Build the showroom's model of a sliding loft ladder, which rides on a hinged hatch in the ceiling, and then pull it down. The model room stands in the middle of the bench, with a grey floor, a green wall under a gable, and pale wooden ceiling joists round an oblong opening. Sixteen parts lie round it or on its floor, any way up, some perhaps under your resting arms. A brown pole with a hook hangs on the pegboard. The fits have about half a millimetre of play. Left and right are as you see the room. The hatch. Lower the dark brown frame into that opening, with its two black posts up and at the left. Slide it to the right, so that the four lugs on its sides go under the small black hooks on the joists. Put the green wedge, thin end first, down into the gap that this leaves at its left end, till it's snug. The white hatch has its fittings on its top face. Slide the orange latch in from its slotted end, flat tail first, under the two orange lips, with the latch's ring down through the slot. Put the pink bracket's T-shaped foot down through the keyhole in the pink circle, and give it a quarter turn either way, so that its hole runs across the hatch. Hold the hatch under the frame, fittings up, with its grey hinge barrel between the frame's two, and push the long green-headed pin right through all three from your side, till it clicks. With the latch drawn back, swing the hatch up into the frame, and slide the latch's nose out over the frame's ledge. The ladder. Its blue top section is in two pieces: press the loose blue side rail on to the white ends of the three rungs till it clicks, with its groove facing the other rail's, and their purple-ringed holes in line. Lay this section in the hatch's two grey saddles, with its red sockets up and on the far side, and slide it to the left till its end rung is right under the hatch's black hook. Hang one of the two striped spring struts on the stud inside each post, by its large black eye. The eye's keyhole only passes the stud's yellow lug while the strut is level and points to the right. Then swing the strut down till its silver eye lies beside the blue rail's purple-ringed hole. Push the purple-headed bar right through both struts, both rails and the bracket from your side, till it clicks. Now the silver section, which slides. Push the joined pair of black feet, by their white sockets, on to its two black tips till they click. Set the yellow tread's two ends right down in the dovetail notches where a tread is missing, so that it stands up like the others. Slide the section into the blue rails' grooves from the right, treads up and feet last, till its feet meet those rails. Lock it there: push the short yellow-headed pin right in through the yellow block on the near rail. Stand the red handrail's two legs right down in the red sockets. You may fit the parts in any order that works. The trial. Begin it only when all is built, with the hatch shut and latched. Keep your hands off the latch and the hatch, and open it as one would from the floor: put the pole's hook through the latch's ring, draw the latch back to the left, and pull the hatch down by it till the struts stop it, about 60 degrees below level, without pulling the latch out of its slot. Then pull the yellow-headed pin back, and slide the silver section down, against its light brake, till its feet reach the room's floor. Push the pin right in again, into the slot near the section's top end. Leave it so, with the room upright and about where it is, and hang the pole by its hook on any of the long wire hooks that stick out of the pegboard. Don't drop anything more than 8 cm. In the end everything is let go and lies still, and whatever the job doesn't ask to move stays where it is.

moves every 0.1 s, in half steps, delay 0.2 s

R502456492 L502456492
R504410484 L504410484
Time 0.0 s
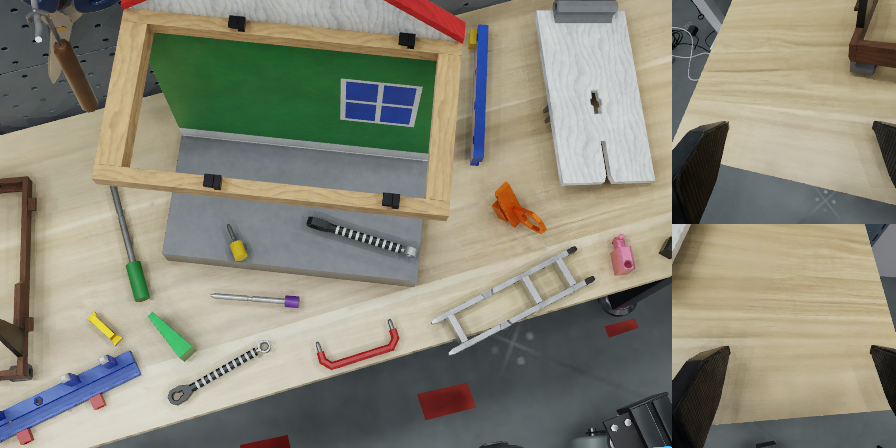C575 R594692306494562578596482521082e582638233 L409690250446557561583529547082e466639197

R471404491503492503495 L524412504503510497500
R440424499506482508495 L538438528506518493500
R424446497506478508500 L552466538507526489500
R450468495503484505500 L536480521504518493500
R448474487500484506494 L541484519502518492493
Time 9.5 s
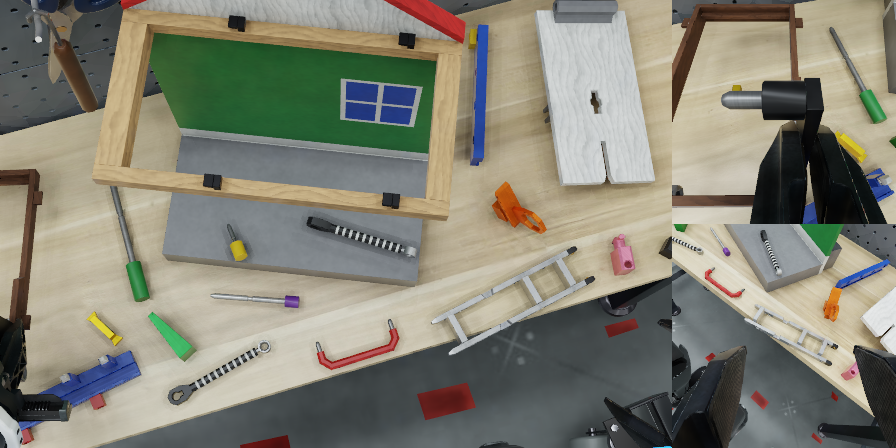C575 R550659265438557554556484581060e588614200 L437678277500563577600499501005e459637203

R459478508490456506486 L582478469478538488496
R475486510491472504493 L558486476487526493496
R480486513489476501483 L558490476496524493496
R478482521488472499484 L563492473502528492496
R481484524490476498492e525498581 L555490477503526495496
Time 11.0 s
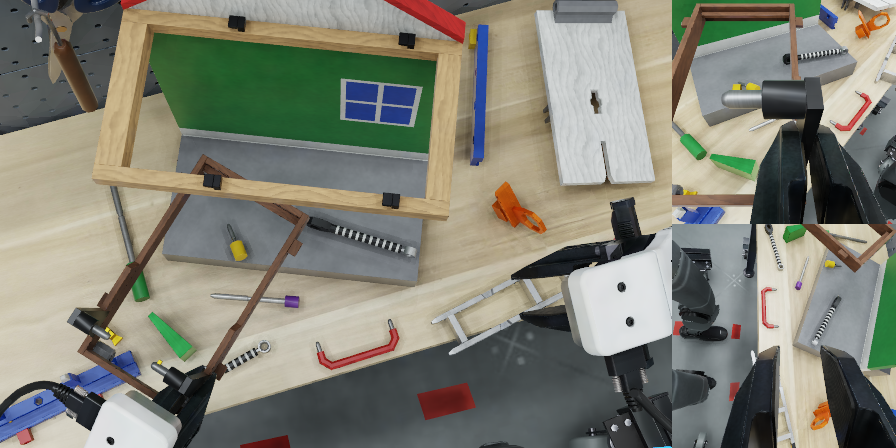C575 R529655278428570501472470591023e596618243 L479670266549539578583505445005e466634188

R507508506 L574494492519526497496
R504502509 L570494493517524496496
R501498511 L571494495516526496496
R502498509 L581494500516530496496
R500498506 L568496499514526495496
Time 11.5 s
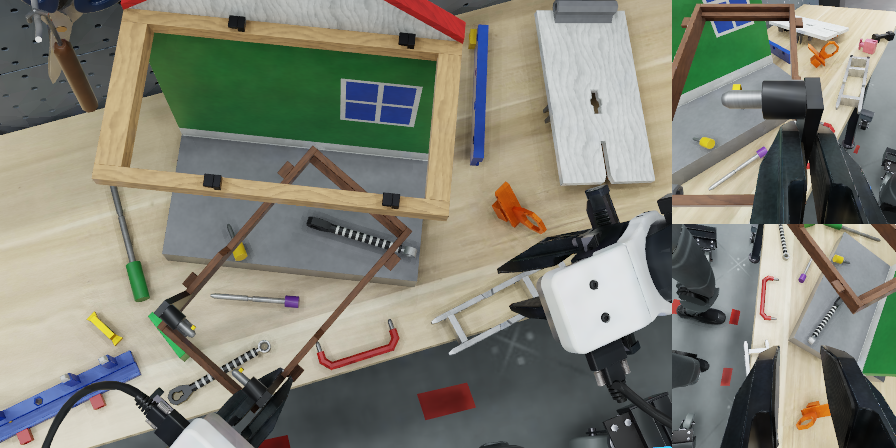C575 R529657279431573499467470589023e595618247 L493668266562528573573513433005e470637191

R500498506 L569496503513530497496
R501498504 L576494511513536499496
L558496507509528498496
L551500509506526500496
L548498514506528501496
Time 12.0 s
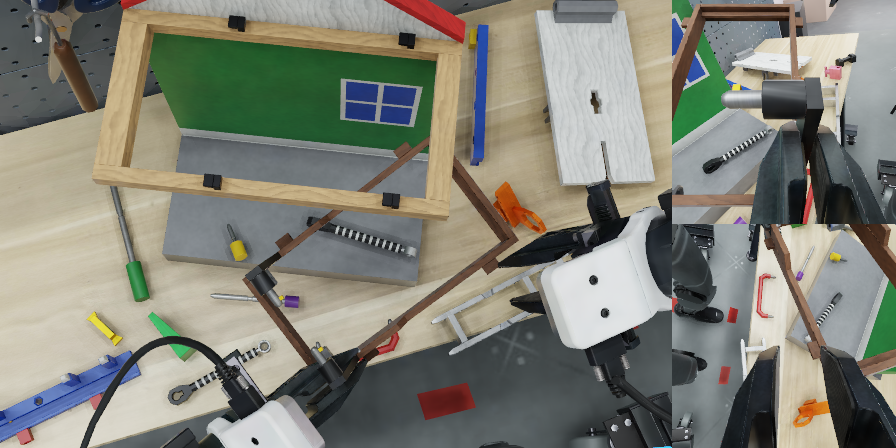C575 R529657279432573500467469589023e594618247 L506665269577519561557522421005e470642198

L548496521508528502496
L538500514504524501496
L530500514502518500496
L524496512504516499496
L520496511502514499496
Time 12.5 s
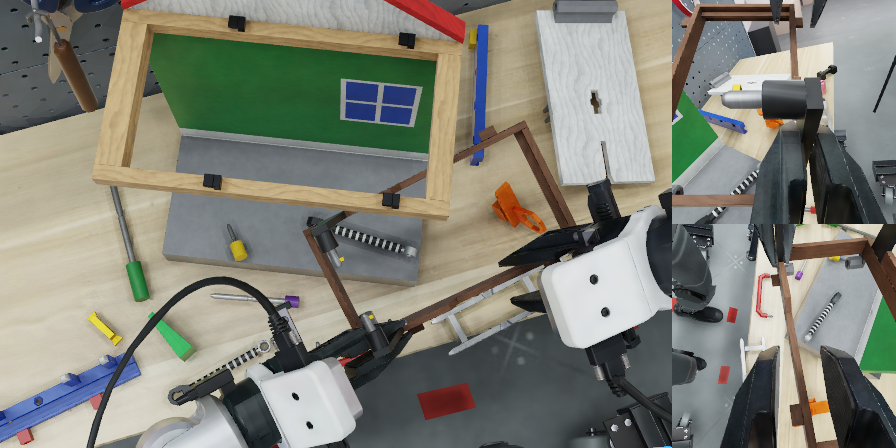C575 R529656280432573500467469589023e594618248 L513664274586518548542528414005e470644208

L516498508502512499496
L516496508502510499496
L516494508502510499496
L516492508502510499496
L515494506500508498496
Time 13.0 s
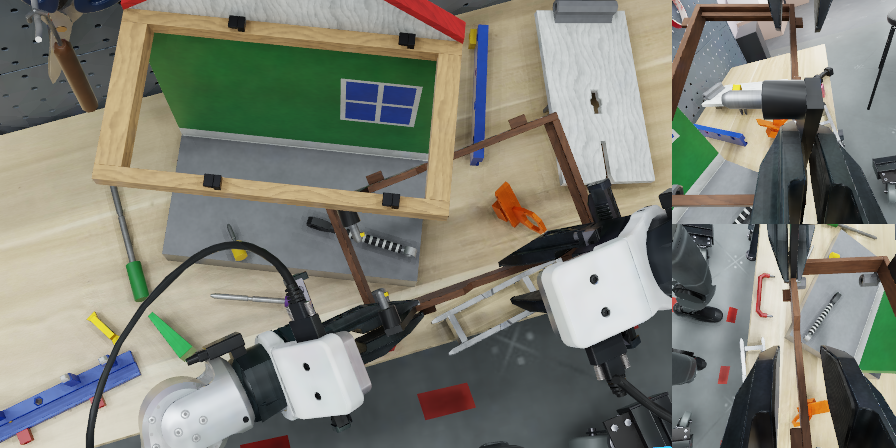C575 R529656280432573500467469589023e594618248 L515664277588519543536531412005e470645213

L512496501499506496496
L511498499
L509496498
L509494498
L509494498
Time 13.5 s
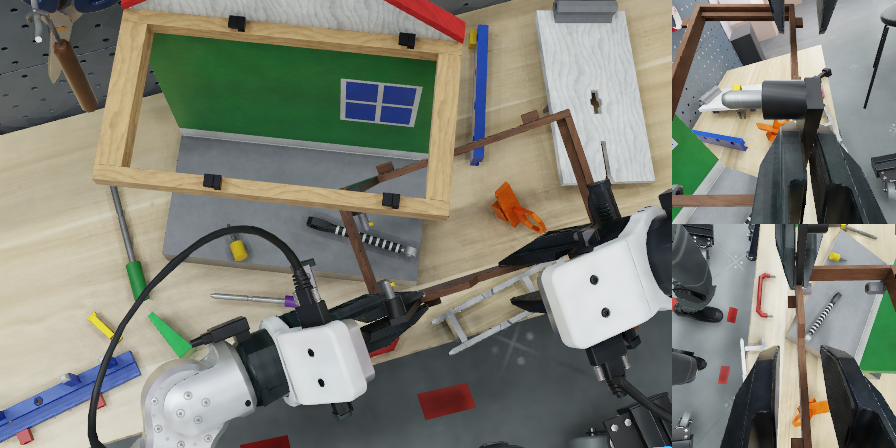C575 R529656280432573500467469589023e594618247 L516664279590519540533532411005e470645216

L509494498
L506496500
hold
hold
hold
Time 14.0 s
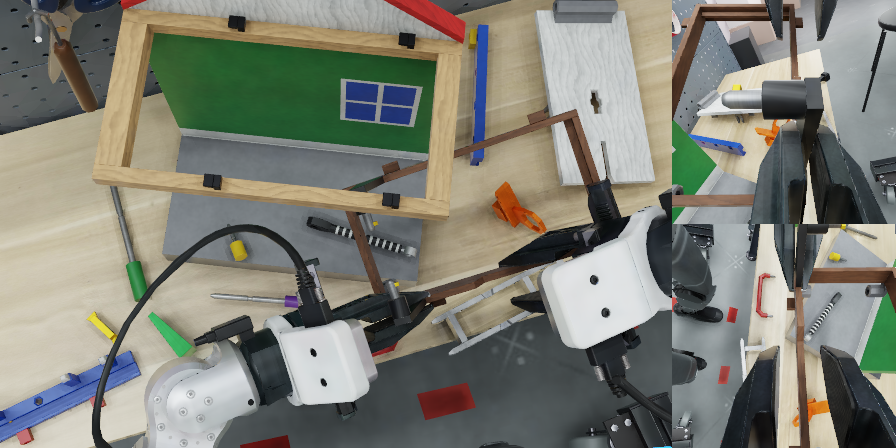C575 R529656280432573500467469589023e594619248 L517663278590518539533531411005e470645216

hold
R489508501
R481516503500498502500
R475522500500498502495
R482524499498498500495
R484522498
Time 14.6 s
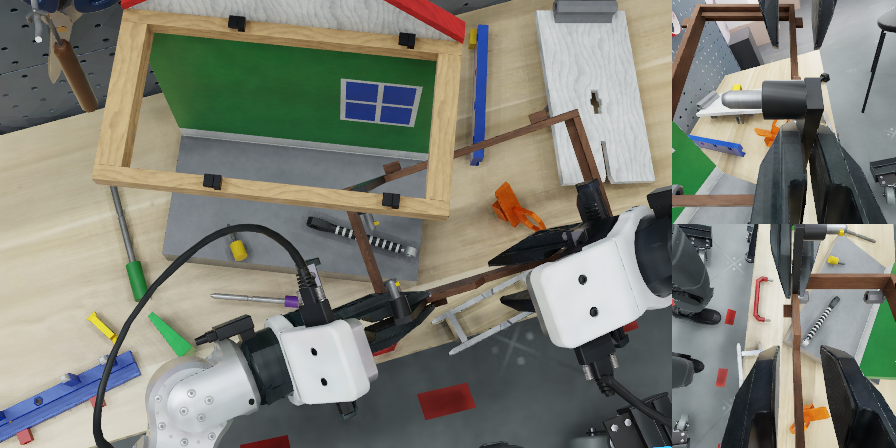C575 R526658280431572500467468589021e593620248 L517663278590518539533531411005e470645216

R492514500
R492512500
R489512501
R487514501
R487514501
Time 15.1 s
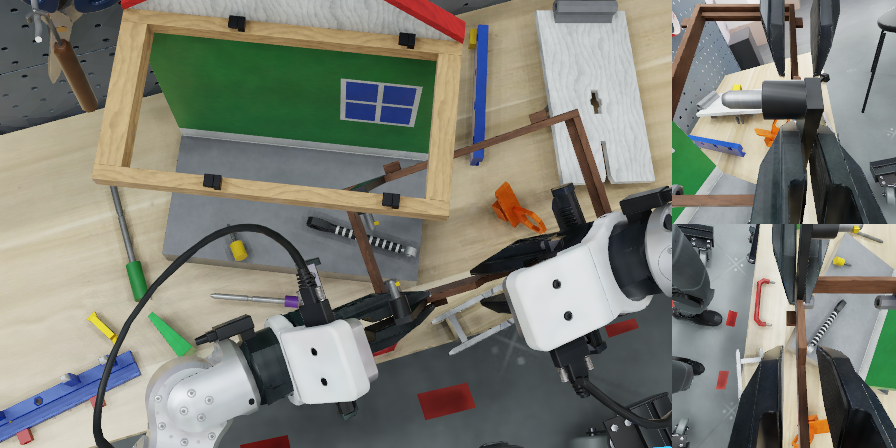C575 R524661280431572499466469589019e591623250 L517663278590518539533531411005e470645216

R490510499
R494506500
R496504499
R496502499
R496500499
